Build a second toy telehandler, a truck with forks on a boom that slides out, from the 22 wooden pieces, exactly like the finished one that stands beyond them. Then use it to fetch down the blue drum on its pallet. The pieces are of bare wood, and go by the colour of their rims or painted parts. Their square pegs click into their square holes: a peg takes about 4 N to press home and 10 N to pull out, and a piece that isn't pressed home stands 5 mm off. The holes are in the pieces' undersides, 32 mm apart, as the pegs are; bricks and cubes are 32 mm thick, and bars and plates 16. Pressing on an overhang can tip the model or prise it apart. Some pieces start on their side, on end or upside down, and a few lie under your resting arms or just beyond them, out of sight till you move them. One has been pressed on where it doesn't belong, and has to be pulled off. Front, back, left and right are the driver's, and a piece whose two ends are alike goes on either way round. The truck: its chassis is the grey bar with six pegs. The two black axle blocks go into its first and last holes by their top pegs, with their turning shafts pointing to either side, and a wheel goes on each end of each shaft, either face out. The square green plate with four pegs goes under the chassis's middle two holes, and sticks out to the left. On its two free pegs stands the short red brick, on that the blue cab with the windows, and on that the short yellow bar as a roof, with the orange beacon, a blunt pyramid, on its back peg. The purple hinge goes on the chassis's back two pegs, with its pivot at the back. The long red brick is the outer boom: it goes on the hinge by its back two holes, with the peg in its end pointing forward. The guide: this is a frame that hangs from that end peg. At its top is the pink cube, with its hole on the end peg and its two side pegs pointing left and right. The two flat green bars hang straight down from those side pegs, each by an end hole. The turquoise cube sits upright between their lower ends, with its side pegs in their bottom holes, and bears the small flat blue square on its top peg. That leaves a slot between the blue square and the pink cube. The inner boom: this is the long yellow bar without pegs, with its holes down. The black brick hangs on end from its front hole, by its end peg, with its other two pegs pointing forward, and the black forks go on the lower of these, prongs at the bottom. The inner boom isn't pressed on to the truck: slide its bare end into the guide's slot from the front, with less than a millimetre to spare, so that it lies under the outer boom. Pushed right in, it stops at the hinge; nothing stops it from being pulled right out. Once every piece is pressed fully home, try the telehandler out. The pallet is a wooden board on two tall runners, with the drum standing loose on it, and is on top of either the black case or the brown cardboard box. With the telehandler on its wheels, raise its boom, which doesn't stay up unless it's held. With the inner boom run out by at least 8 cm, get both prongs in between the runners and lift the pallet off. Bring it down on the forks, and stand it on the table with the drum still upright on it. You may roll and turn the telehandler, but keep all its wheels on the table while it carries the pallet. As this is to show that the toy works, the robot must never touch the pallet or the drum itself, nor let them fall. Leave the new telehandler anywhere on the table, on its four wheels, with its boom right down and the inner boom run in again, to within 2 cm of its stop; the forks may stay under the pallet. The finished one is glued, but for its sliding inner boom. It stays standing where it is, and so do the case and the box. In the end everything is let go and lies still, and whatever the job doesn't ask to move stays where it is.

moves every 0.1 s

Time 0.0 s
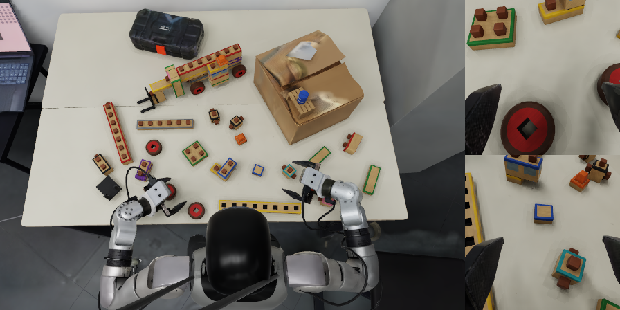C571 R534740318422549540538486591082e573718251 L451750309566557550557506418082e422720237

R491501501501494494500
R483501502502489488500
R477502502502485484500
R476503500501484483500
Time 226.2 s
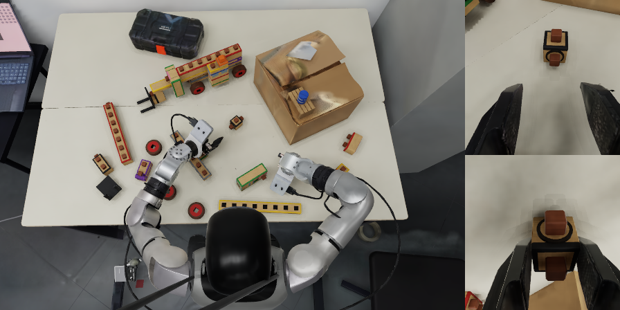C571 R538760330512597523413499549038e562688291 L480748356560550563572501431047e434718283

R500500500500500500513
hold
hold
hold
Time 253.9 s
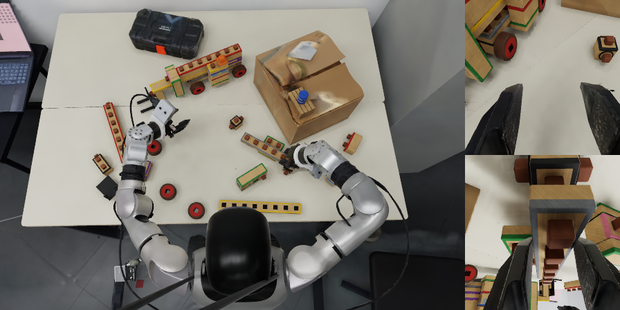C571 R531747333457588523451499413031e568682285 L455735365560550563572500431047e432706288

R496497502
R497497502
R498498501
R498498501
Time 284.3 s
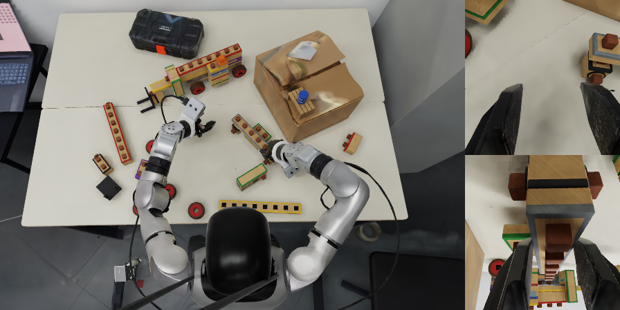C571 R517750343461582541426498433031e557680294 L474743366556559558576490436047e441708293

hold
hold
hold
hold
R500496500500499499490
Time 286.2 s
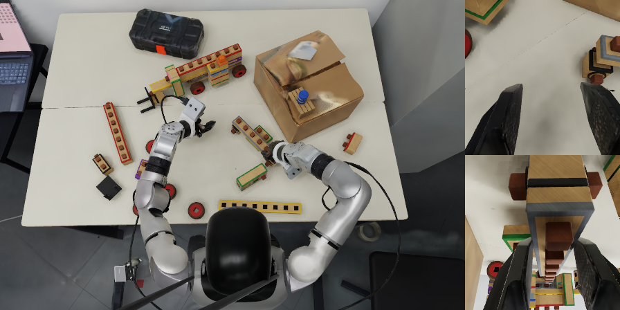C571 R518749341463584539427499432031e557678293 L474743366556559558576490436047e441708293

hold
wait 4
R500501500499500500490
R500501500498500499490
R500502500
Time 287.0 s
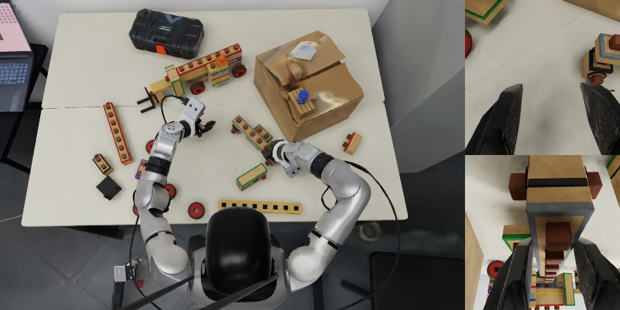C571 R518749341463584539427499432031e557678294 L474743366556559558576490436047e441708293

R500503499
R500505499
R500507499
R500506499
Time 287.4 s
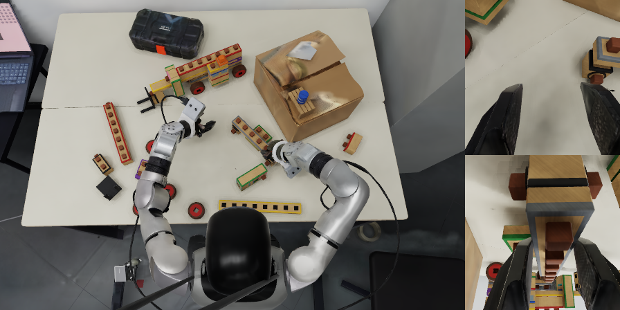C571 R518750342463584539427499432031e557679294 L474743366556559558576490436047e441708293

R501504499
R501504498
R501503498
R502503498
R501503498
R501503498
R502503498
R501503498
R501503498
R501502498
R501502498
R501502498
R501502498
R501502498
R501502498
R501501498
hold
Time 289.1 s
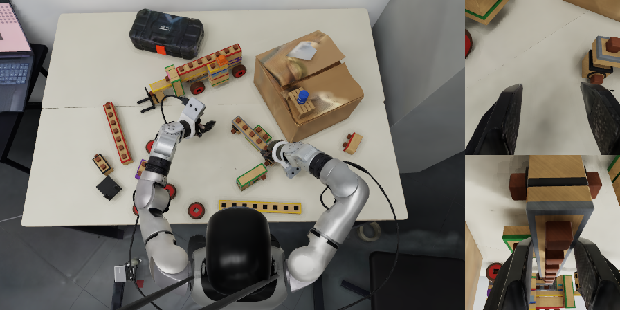C571 R518751341463584539427499432031e557679294 L474743366556559558576490436047e441708293

hold
hold
R499499502
R498496504
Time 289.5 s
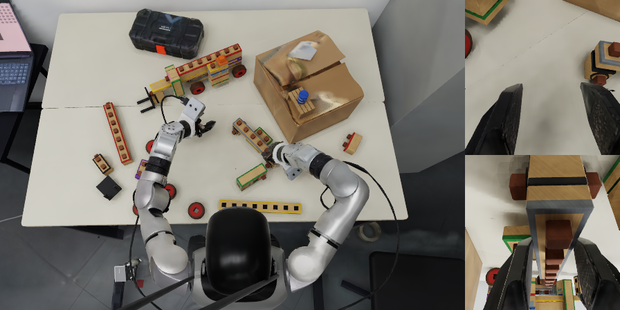C571 R519752340464586537427498432031e557679294 L474743366556559558576490436047e441708293

R498496504
R498497504
R498497504
R498497503
R498497502
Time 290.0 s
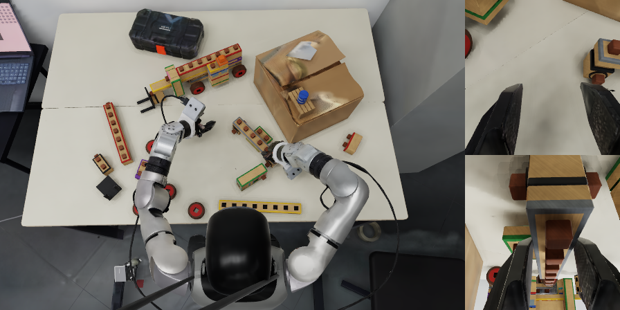C571 R518751341463585538427498432031e556679294 L474743366556559558576490436047e441708293

R498498501
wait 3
R505511491495500497490
R510523483490500493490
R512525482489500493490
R517531475487501492490
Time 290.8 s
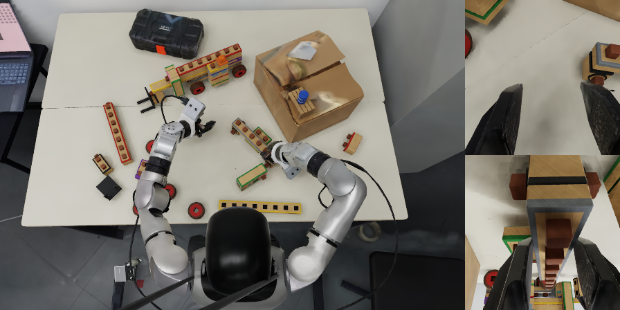C571 R518752341464586535427498432031e555680295 L474743366556559558576490436047e441708293

R522539467484501490490
R521538468485501490490
R521536468485501491490
R500500500500500500490
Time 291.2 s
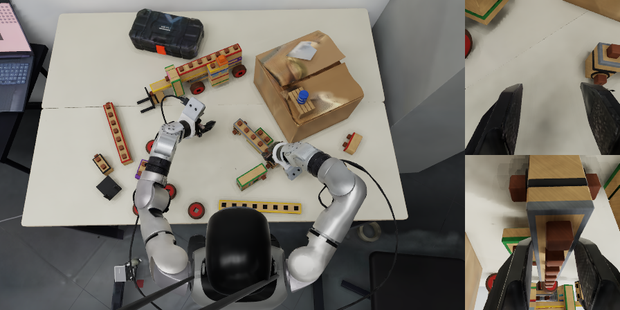C571 R519751341465586536426498432031e555680295 L474743366556559558576490436047e441708293

R500500500500500500490
R506517488494500497490
R508508495497501498490
R506505497
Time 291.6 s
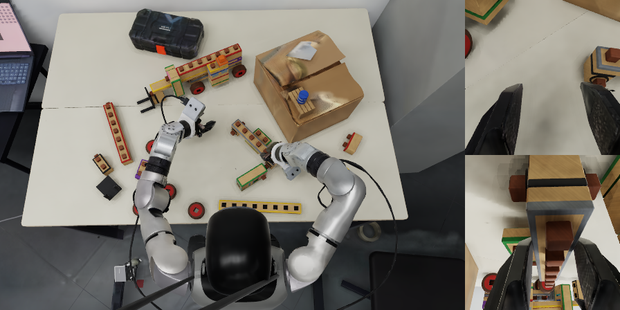C571 R518753340464587534427497431031e555680295 L474743366556559558576490436047e441708293

R506505497
R506505497
R506505497
R506505497499501498514
R505505497499501498512
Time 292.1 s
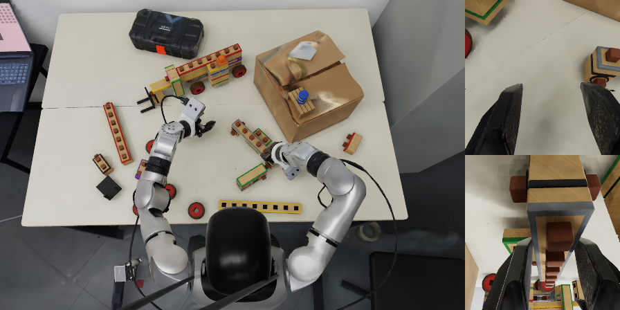C571 R518753340464587533427497431032e555680295 L474743366556559558576490436047e441708293

R504504497499501499510
R498499500
R497498501
R497498501
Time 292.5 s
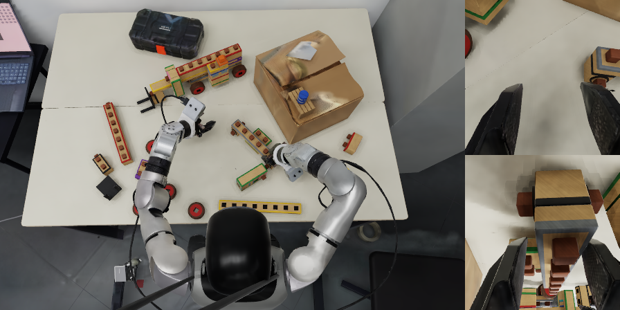C571 R520754339467588533426497432042e556679295 L474743366556559558576490436047e441708293

R499488499
R501479497
R502477496498504502500
R500482495495509504500
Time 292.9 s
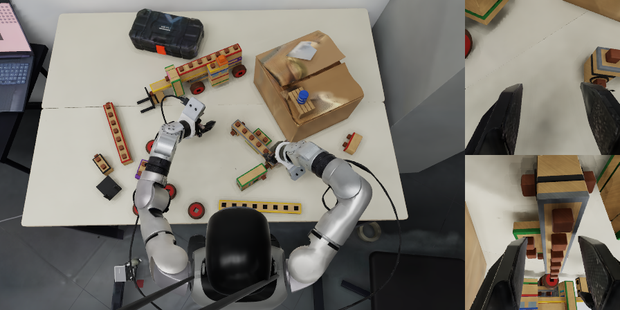C571 R521748338466588533425496434042e557676293 L474743366556559558576490436047e441708293

R499487496493515507500
R499489497492519508500
R499491498492521509500
R498491499492521509500
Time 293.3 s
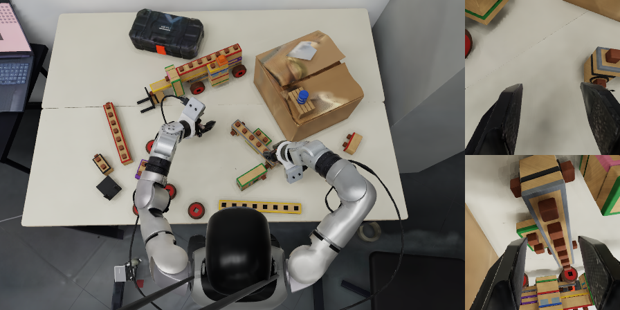C571 R521745337466588533413484453042e559675291 L474743366556559558576490436047e441708293

R498492500492521509500
R498492499492521509500
R499492500492521509500
R498493499492521510500
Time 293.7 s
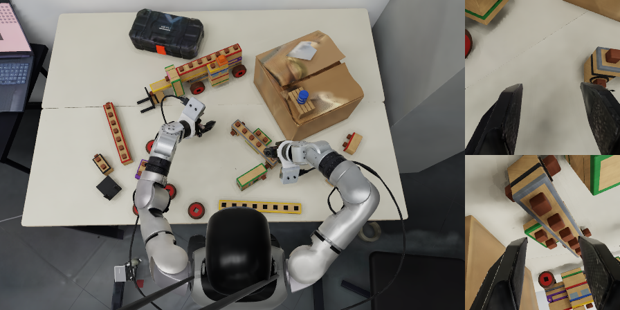C571 R522743338467588534406473478042e560675290 L474743366556559558576490436047e441708293

R497494499492521510500
R498495499492521510500
R497495498492521510500
R497495499492521510500
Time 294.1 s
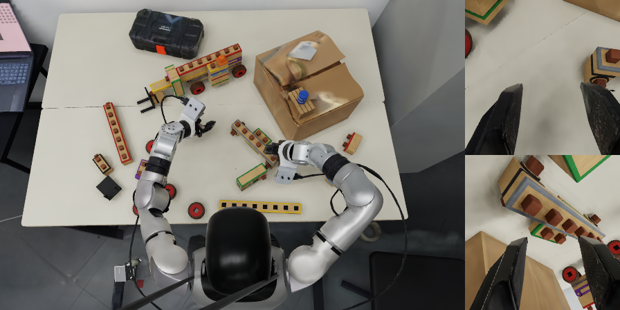C571 R522741337466588534407462505042e562675289 L474743366556559558576490436047e441708293

R497496499492521510500e507506496
R497496499491521510500e507507496
R496495499492521510500
R495493500493520510500
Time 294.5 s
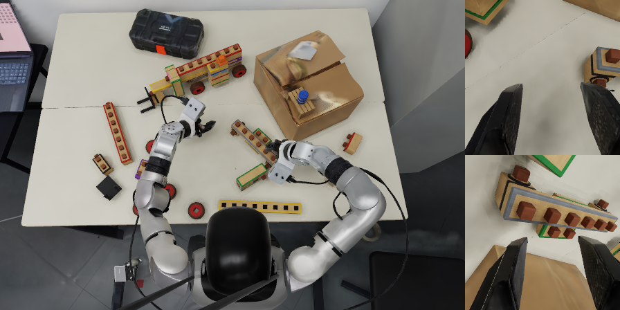C571 R523740337466588534416455532042e564677287 L474743366556559558576490436047e441708293

R497495499492520510500
R497497499492521509500
R497497499492521509500
R497498499492521510500
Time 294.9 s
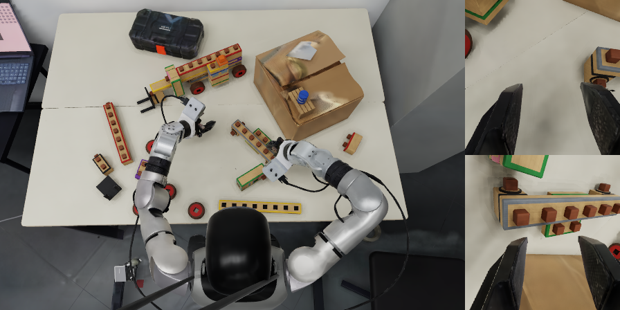C571 R523739337467587535432452555042e565677286 L474743366556559558576490436047e441708293

R498498499492521510500
R498498499492521510500
R498498499492521509500
R498499499491521509500
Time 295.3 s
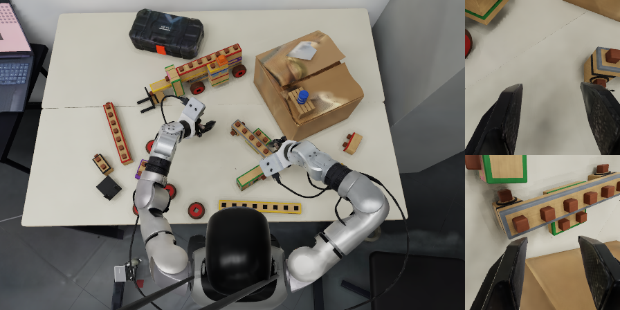C571 R523739337467587536454452574042e566677286 L474743366556559558576490436047e441708293

R498500499492521509500
R497500498492521510500
R497500498492521510500
R497500499492521510500
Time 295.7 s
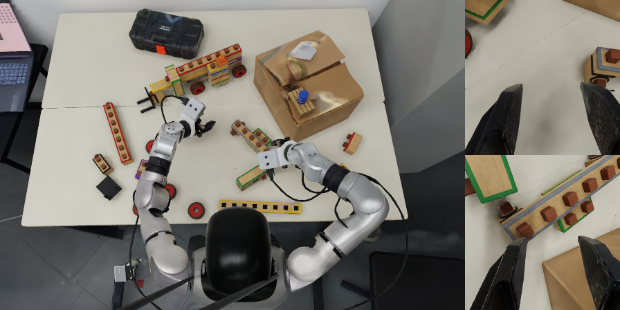C571 R523740337467587536476456586042e566677286 L474743366556559558576490436047e441708293

R498501500492521509500e501508501
R497501499492520509500e501508502
R496499500493520509500
R495497501494520510500
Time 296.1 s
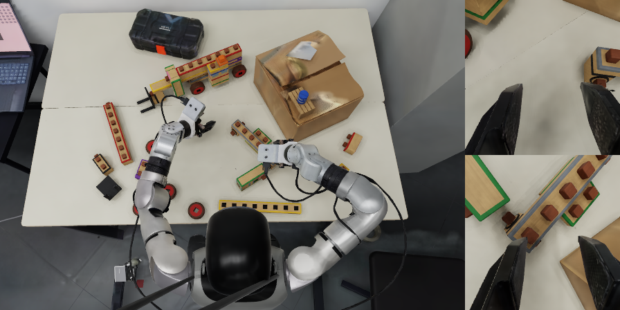C571 R524741337468588536507464593042e566680287 L474743366556559558576490436047e441708293

R496501500492520510500
R497502500492521510500
R497501501493521509500
R497501500493521509500
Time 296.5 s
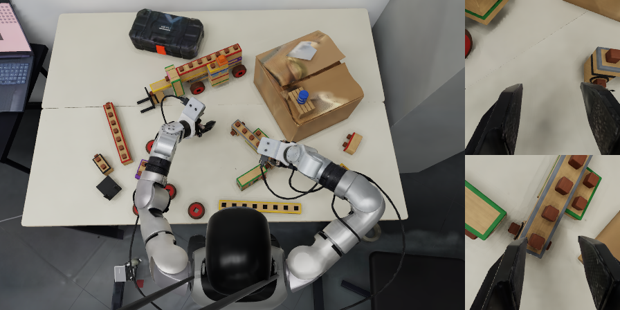C571 R524742336468588536533475591042e565681287 L474743366556559558576490436047e441708293

R497502500492521509500
R497503501492521510500
R497503501492521510500
R497503501493521510500
